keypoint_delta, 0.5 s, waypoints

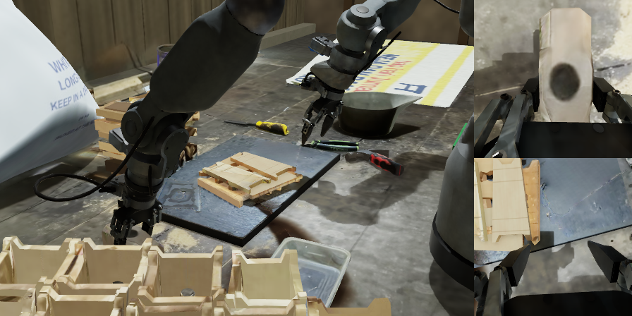R 192 426 1162, -24 94 23, 70 0 72, 79. L -209 535 829, -25 94 23, 68 0 73, 52. Camera 551, 0 38 92, 100 0 0

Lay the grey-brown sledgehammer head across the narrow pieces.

R500500500497500497503500503 L499494500471500470527500531
